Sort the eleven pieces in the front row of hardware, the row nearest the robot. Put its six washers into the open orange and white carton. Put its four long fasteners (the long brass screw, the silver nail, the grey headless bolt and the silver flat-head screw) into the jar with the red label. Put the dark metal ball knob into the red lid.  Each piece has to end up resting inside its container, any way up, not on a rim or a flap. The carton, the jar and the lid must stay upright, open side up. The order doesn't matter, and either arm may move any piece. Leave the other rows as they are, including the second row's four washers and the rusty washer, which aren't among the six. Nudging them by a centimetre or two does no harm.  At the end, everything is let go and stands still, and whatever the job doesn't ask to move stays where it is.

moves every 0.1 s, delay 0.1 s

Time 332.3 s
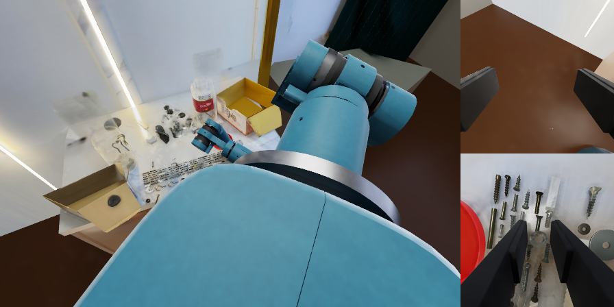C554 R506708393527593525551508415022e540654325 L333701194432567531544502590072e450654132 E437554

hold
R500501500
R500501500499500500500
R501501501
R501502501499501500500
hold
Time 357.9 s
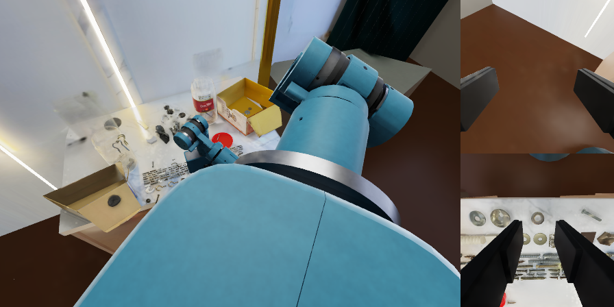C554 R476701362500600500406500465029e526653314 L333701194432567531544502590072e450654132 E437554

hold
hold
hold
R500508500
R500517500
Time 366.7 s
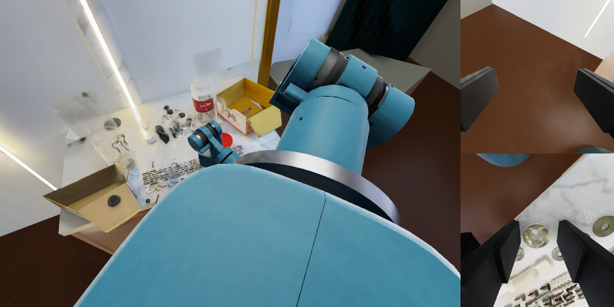C554 R487710365500600500406500534035e529653307 L333701193432567531544502590072e450654132 E437554

hold
hold
hold
R500500500500500500484
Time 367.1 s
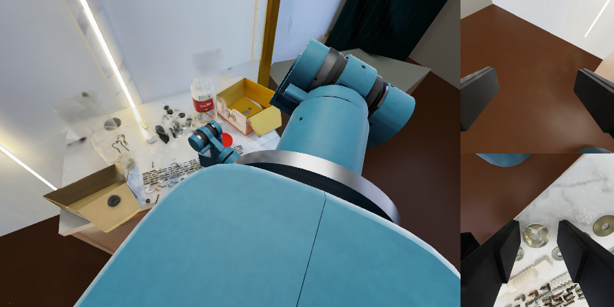C554 R487710366500600500406500534035e530653308 L333701193432567531544502590072e450654132 E437554

R500500500501500500484
R500500500500500500493
R500500500500500500495
R500499500500500500495
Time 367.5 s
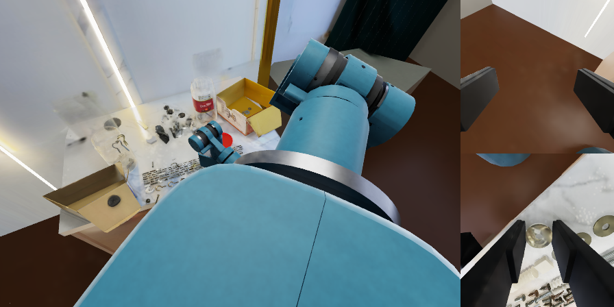C554 R487710366500600500406500534024e531653308 L333701193432567531544502590072e450654132 E437554

R500500500500500500495
R500500500500500500505
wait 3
R500489501
R501478502
R506466520502502501500
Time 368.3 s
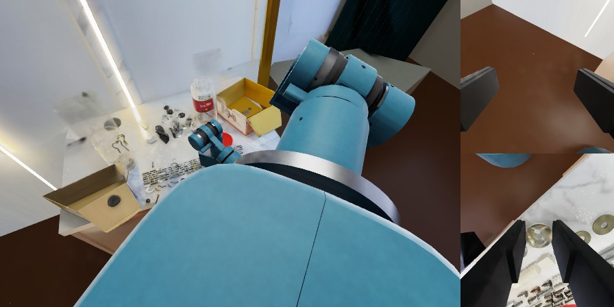C554 R488707365500600499406501534024e530653310 L333701193432567531544502590072e450654132 E437554

R512459536502504501500e497501539
R517461549502506501500e497499550
R521465557503507501500
R522468559503507502500
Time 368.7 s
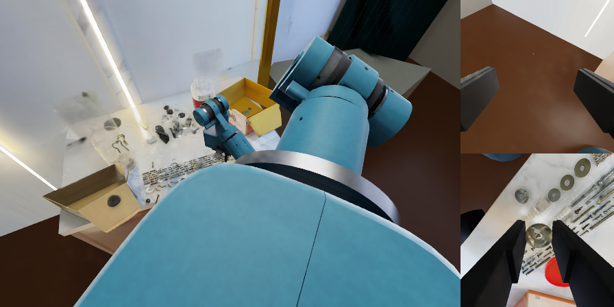C554 R494692381500600502409499540024e528653325 L333701193432567531544502590072e450654132 E437554

R522470559503507502500
R522470560503508501500
R522470560503507501500e490483550
R523473560503507501500e492481548
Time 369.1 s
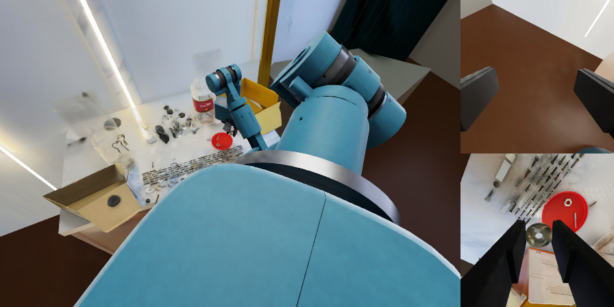C554 R502680406498600506413495549024e526649346 L333701193432567531544502590072e450654132 E437554

R523476560502508502500
R524482563502508502500
R525488564503508502500
R526498563503508502500
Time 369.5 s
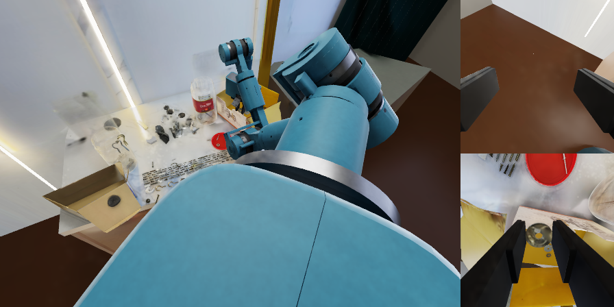C554 R512672432497600509419492558024e526640366 L333701193432567531544502590072e450654132 E437554

R526505563502508501500e506477534
R523519558502507501500e505479529
R519529554502507502500
R514544540500505501500
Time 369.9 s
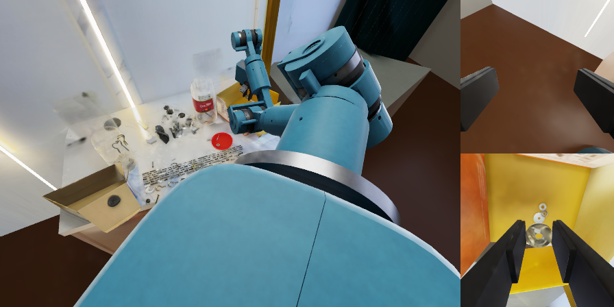C554 R521677458495599514426487566024e529632379 L333701193432567531544502590072e450654132 E437554

R509553530500503501500
R503550516
R500543507
R499531503
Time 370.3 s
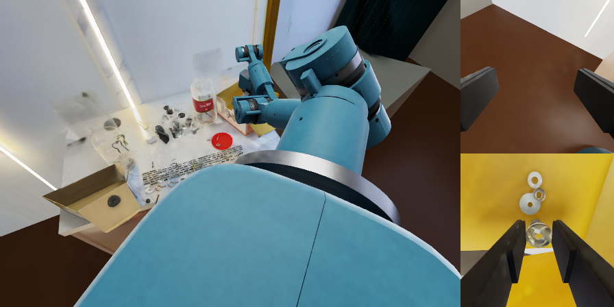C554 R523698469495599515429486569024e533629384 L333701193432567531544502590072e450654132 E437554

R500519501
R500508501
hold
hold
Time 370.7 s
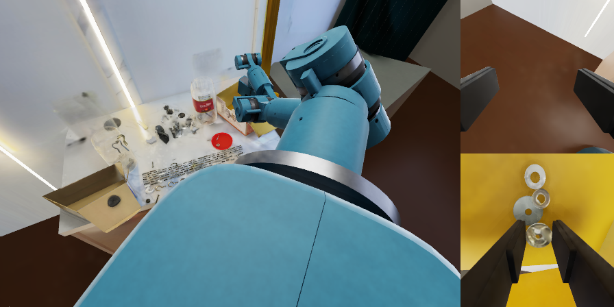C554 R523705470494599514429486569024e534628384 L333701193432567531544502590072e450654132 E437554

hold
R500499500500500500514
R500497500500500500509
R501487498
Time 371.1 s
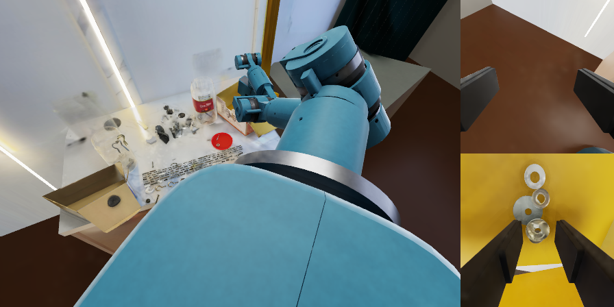C554 R523705470494599514429486569033e533628384 L333701193432567531544502590072e450654132 E437554

R501478497
R500459491500499500500
R500442485500498500500
R495443472500492499500
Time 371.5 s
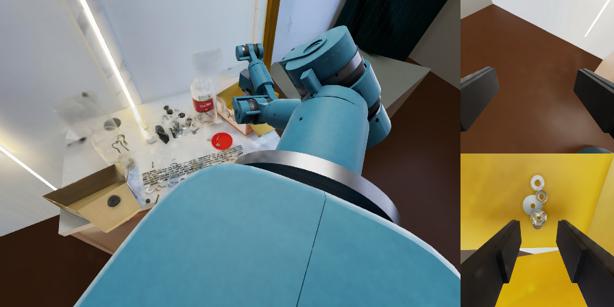C554 R524691467495599513428487569034e533629383 L333701193432567531544502590072e450654132 E437554

R490449459500487498500
R484464446499483497500
R480477439499481497500
R478488435499479497500e485522465
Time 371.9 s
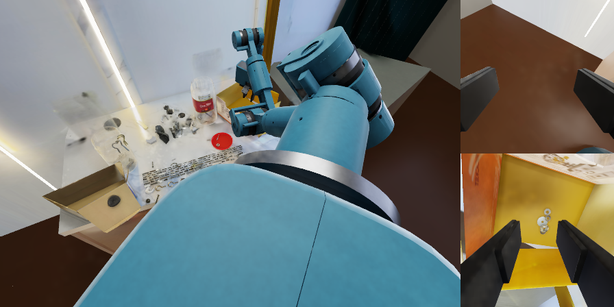C554 R520672448496599511415490553033e530635375 L333701193432567531544502590072e450654132 E437554

R477495434498478497500e484521462
R476503433498478497500
R477508433498477497500
R478515433497478498500
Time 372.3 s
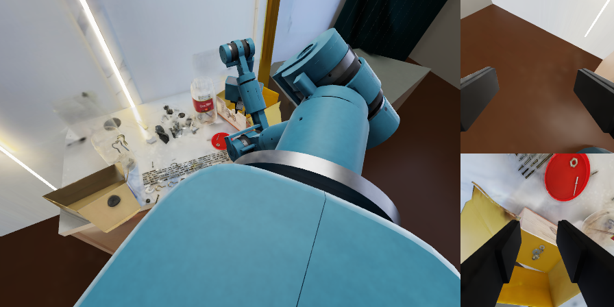C554 R510670419497600508403495522033e526644359 L333701193432567531544502590072e450654132 E437554

R479519434497479498500
R480524435498479498500e499516443
R480528436498479498500e501514440
R479533437497480499500
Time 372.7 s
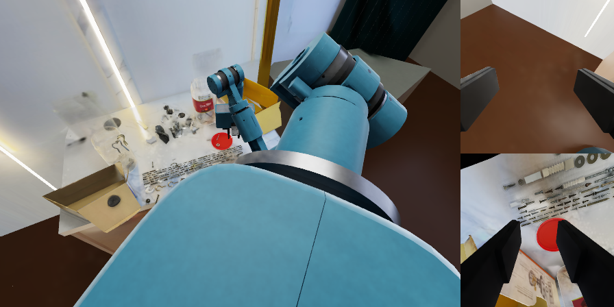C554 R502679392498600504400499490033e527651338 L333701193432567531544502590072e450654132 E437554

R482536441497481499500
R488538457497487499500
R493539471498491499500
R498530486499496499500
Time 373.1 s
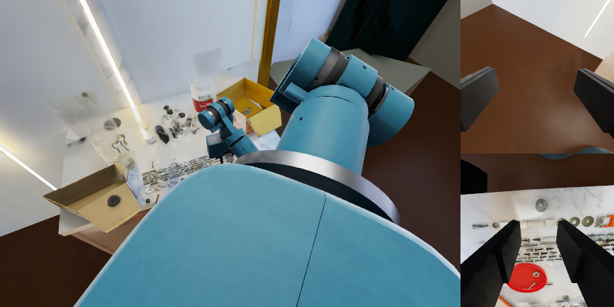C554 R495694372498600500405499468033e533654319 L333701193432567531544502590072e450654132 E437554

R501521494
R500510499
R501502499
hold
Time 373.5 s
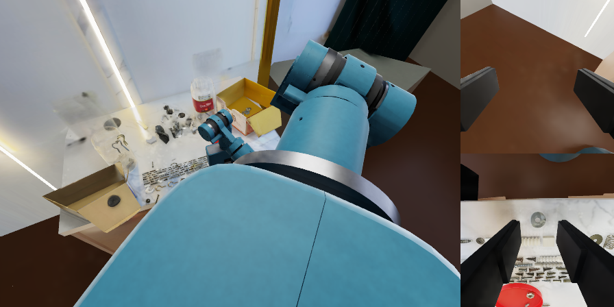C554 R495702369499600500406499466033e537654314 L333701193432567531544502590072e450654132 E437554

hold
R500509500
R500518500
R501518499
R501516499
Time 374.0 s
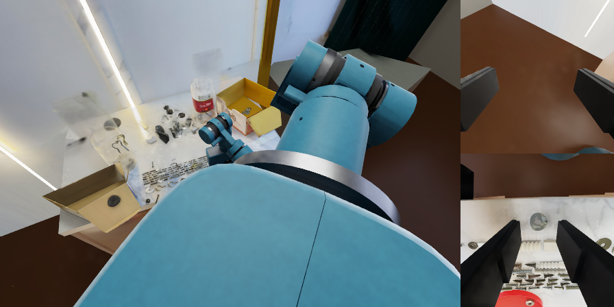C554 R495706370499600500406499466033e538654314 L333701193432567531544502590072e450654132 E437554

R501511499e512500504
R501507499e513500506
R502503501
hold
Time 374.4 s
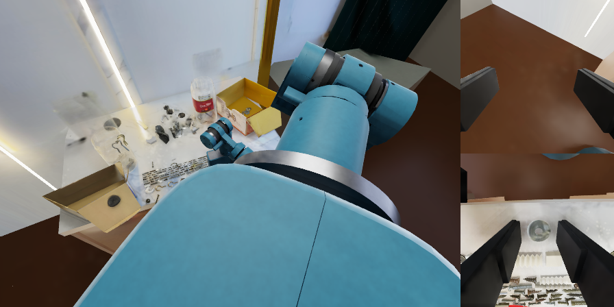C554 R495710369499600500406500466033e541655314 L333701193432567531544502590072e450654132 E437554

hold
hold
R500500500500499500481
R500500500500499500481
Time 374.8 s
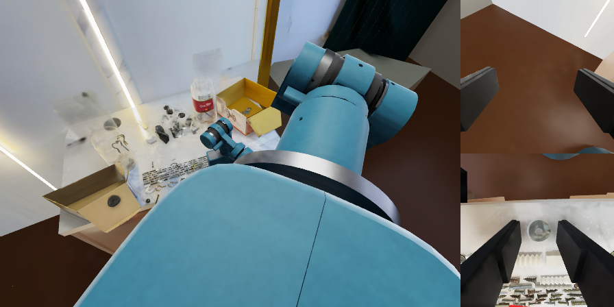C554 R495710369500600500406500466029e542655314 L333701193432567531544502590072e450654132 E437554

R502500500500499500491
R501498500500500500495
R500499499500500500495
R500499500500500500495
R500499500500500500505
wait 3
R501488501
R501476502
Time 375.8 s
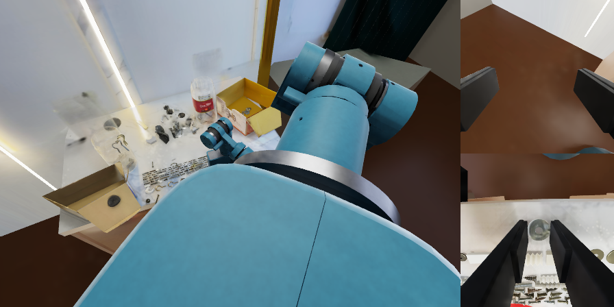C554 R496709369500600500406500466020e541655316 L333701193432567531544502590072e450654132 E437554

R503464521501497500500
R508457539502495501500
R511458554503494501500
R513463560504493501500
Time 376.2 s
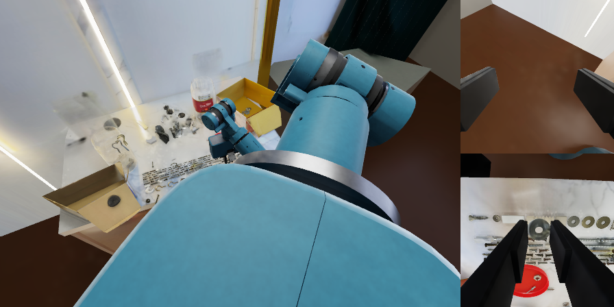C554 R498694380499600501408500460020e539654327 L333701193432567531544502590072e450654132 E437554

R514465563504492501500
R516466563503492501500
R516468564503493501500e497481553
R516469565504493500500e497478551
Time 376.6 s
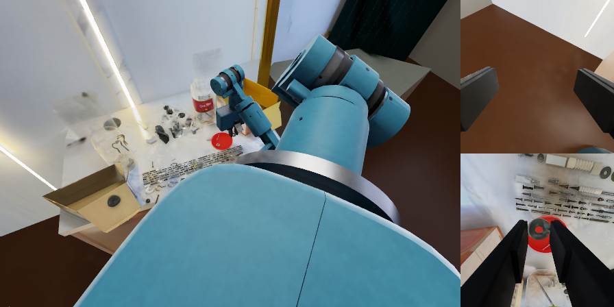C554 R504680405497600505414500449020e539648351 L333701193432567531544502590072e450654132 E437554

R515474566504493500500
R517479567504492500500
R518491568503492500500
R518500569503492500500
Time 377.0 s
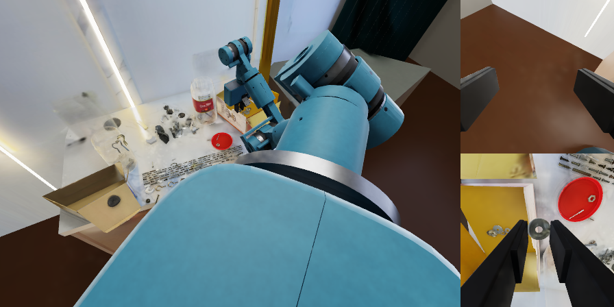C554 R510672433496599509421503438020e540638371 L333701193432567531544502590072e450654132 E437554

R517515564503493500500
R516527560503494500500e503480523
R511543545502495499500e497488513
R505554533
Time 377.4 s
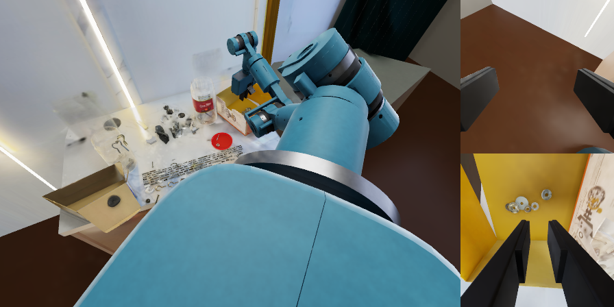C554 R515681460494599513429505430016e544630383 L333701193432567531544502590072e450654132 E437554

R500500500
R500500500
R500515510
R501509502
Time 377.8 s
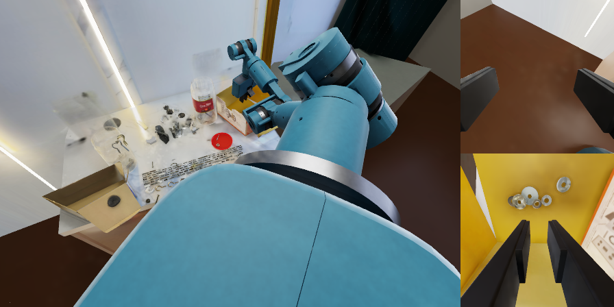C554 R515689465495599514429506430016e543628384 L333701193432567531544502590072e450654132 E437554

R500500500
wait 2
R500488498
R501477497
R495466484501497500500
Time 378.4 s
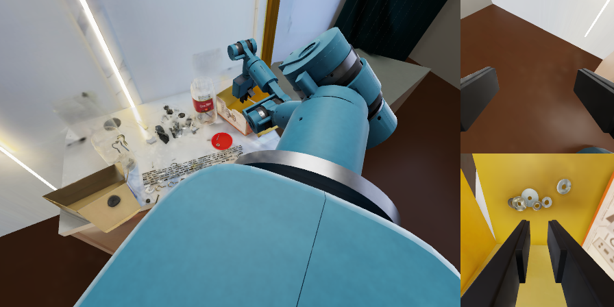C554 R516687464495599513429506429016e542628384 L333701193432567531544502590072e450654132 E437554

R488458470500495499500
R478468456499493499500
R471478447499491499500
R468489441498489498500
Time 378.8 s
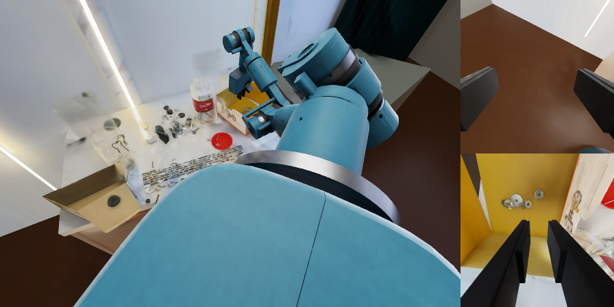C554 R510672450495599513435507424016e541631380 L333701193432567531544502590072e450654132 E437554

R467494441498488498500
R467500441499489498500e477520469
R467504441499489499500e475519465
R466509439497489499500
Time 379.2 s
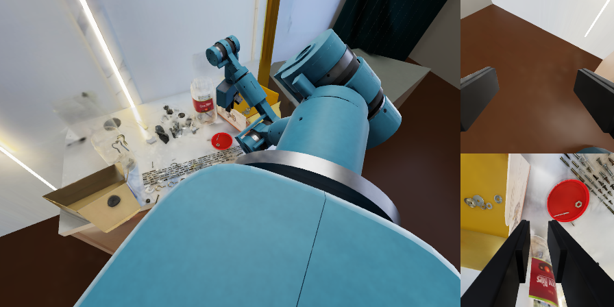C554 R497670425496599510449507414016e534639369 L333701193432567531544502590072e450654132 E437554

R467512440497489499500
R468515441498489499500
R468518441498489498500
R468519441498489498500
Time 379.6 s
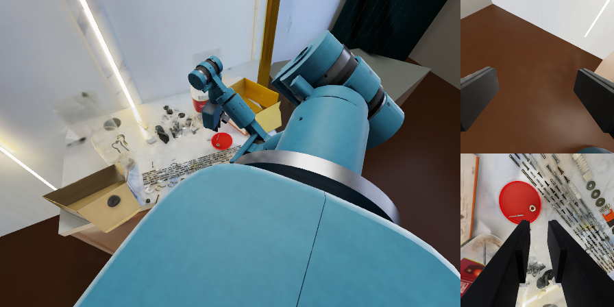C554 R483675400497600506464505407016e527645354 L333701193432567531544502590072e450654132 E437554

R469519441498489499500e484510456
R469519440497489499500e484509455
R468519439497489499500
R471523443498490499500
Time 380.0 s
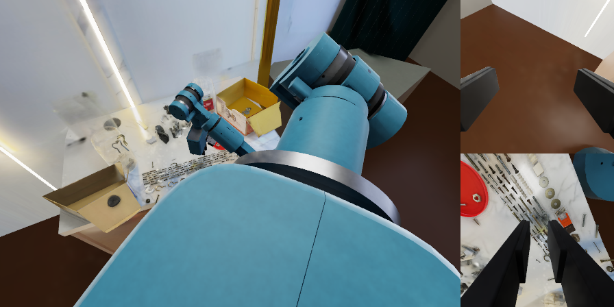C554 R470683375499600503479503402016e521649337 L333701193432567531544502590072e450654132 E437554

R472527446498490499500
R481531461498493499500
R489534476499496500500
R497527489
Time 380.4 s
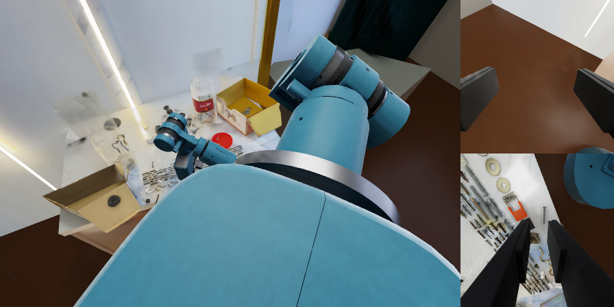C554 R460695356499600501491501400016e520651325 L333701193432567531544502590072e450654132 E437554

R501519496
R501510500
R501503500e502500505
Re501500505
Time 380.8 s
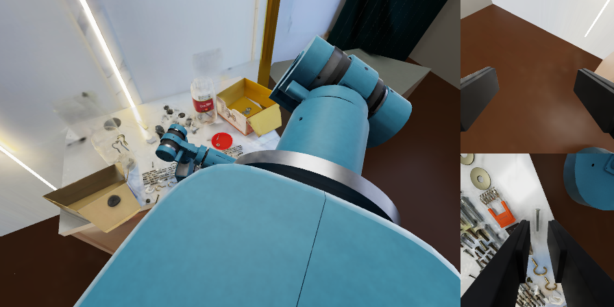C554 R460701355499600501492500400016e523652323 L333701193432567531544502590072e450654132 E437554

hold
hold
hold
R500508499
R500517499
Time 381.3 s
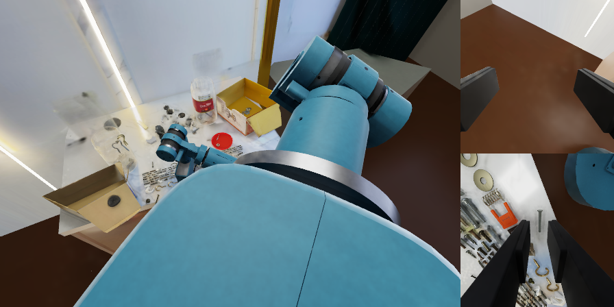C554 R460702355499600501492501400016e524652324 L333701193432567531544502590072e450654132 E437554

R501518499
R500516499
R500511499
R501507499e504500508
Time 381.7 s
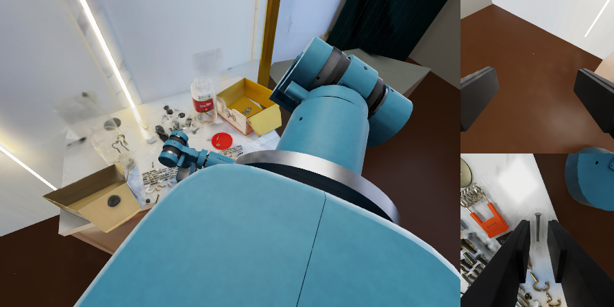C554 R460709354499600501492501400016e526652323 L333701193432567531544502590072e450654132 E437554

R501503500e503500508
R501501501
hold
hold
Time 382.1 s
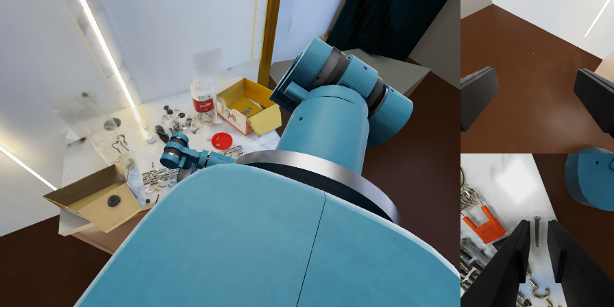C554 R460710354499600501492500400016e527652325 L333701193432567531544502590072e450654132 E437554

hold
R500500500499500500490
R500500500
hold
hold
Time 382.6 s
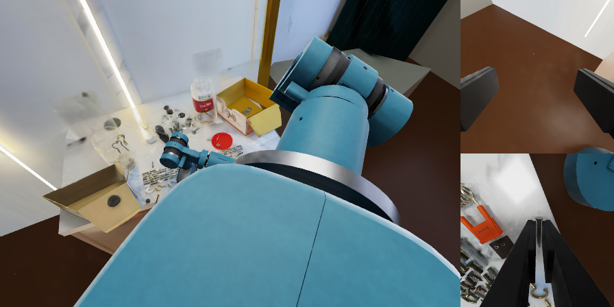C554 R460710354499600500492499400005e527652325 L333701193432567531544502590072e450654132 E437554

hold
hold
R501500500500500499506
hold
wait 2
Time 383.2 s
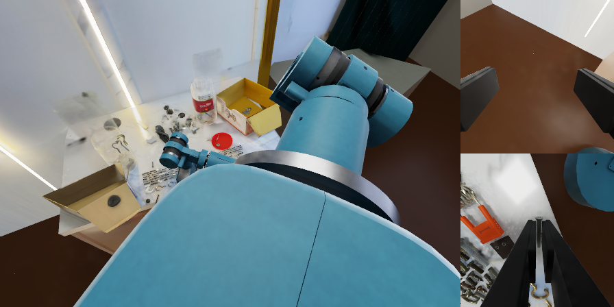C554 R460710354500600500492500400005e526652325 L333701193432567531544502590072e450654132 E437554

hold
R500487501
R500475502
R500461519501497501500
R501451535501495501500
R502450549502495501500
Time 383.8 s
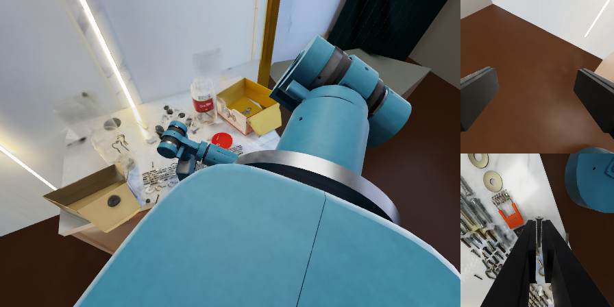C554 R461698359500600500495500400005e523651330 L333701193432567531544502590072e450654132 E437554

R502453556503494502500
R503455559503494501500
R504456559502494501500
R503456559502493501500
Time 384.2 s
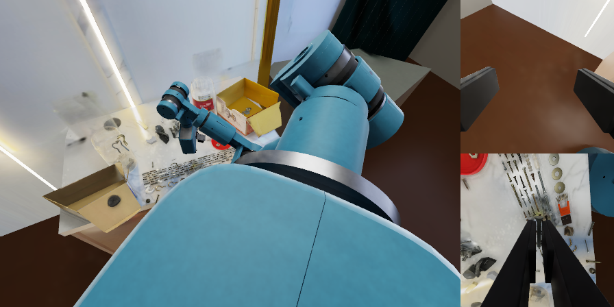C554 R462679382499600503505503400005e517644349 L333701193432567531544502590072e450654132 E437554

R504456560503494500500
R504456560503494500500e486470544
R504456560502494501500e488467542
R504458561502494501500
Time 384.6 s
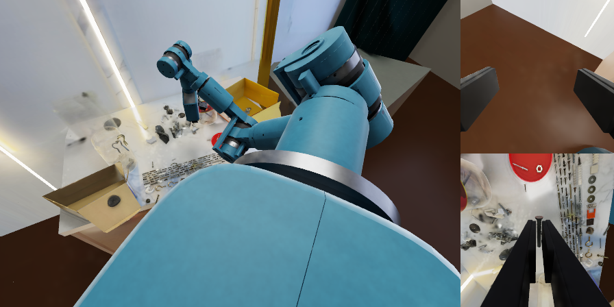C554 R463661406498600506516506401005e512632369 L333701193432567531544502590072e450654132 E437554

R505461563503493500500
R505469565503493500500
R506475567503493501500
R506486559502494500500
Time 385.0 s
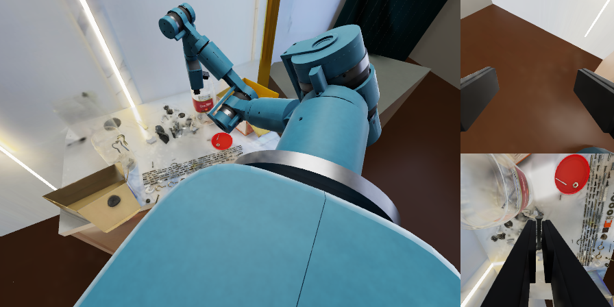C554 R465647433496600509527510404005e511617385 L333701193432567531544502590072e450654132 E437554

R506494550502495500500
R504498534501497500500
R503498522501499500500
R501499511
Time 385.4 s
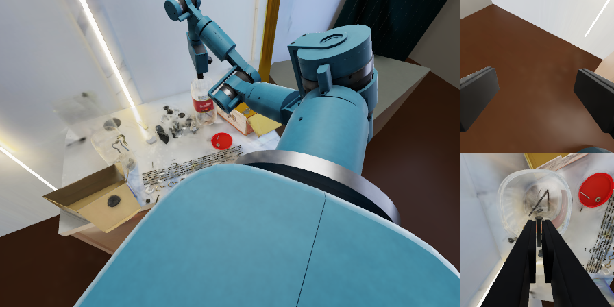C554 R466645451496599511533512406005e512607394 L333701193432567531544502590072e450654132 E437554

R501499503
hold
hold
R500513501
R501525502
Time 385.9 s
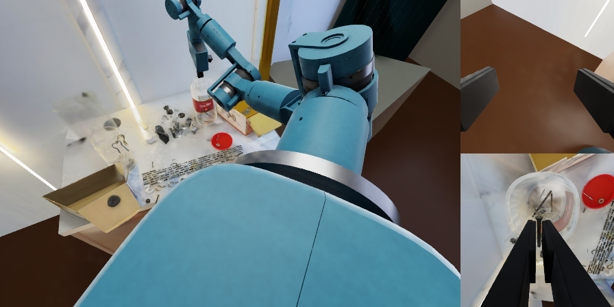C554 R466645453495599512534513407005e512606394 L333701193432567531544502590072e450654132 E437554

R502537502
R501544502
R502535501
R502523500
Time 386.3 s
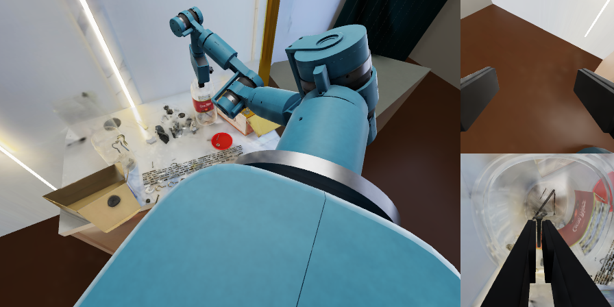C554 R466660454495599511534512407005e515611392 L333701193432567531544502590072e450654132 E437554

R501511500
R500503499
hold
hold
